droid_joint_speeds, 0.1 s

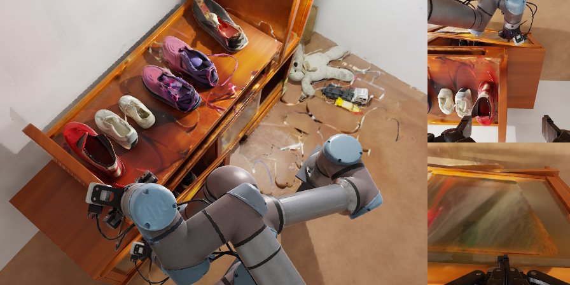R joints 146 -23 90 -182 -123 50, 416 350 383, 65 -1 -76, 2 100 0, 0. L joints 72 -127 111 -102 -82 -15, 367 311 1001, 49 -1 -87, 0 100 -1, 88. Camera 45 376 1871, 25 -33 -91, -79 -61 0

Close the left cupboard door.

[-0.01, 0.01, -0.01, -0.04, 0.00, -0.04, 1.00, 0.00, 0.00, 0.00, 0.00, 0.00, 0.00, 0.00]
